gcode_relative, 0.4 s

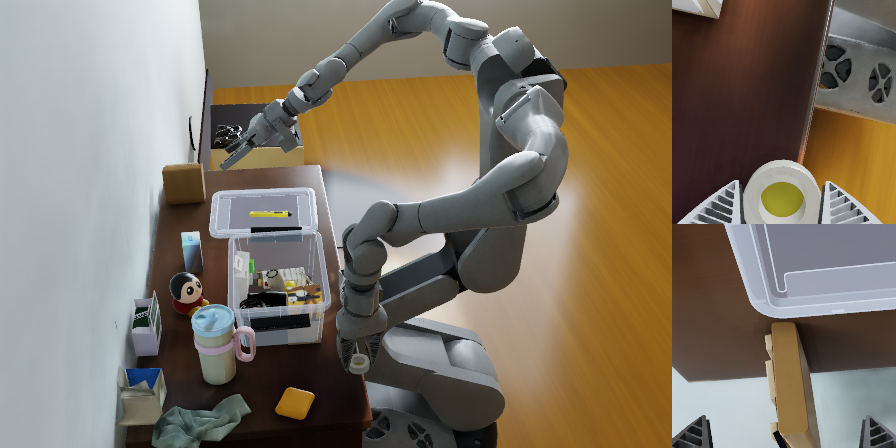R 661 -390 148, 76 -11 -64, 15 99 1, 88. L 377 362 45, 0 -9 -100, -98 -20 2, 48. Camera 553 1570 1242, -9 -82 -56, -99 10 0

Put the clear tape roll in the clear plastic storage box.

T1 G91 G1 X0.0 Y0.0 Z0.0 A0.0 B0.0 C0.0 S90.0
T2 G91 G1 X20.1 Y-9.2 Z101.5 A-0.4 B-0.4 C-0.7 S43.3
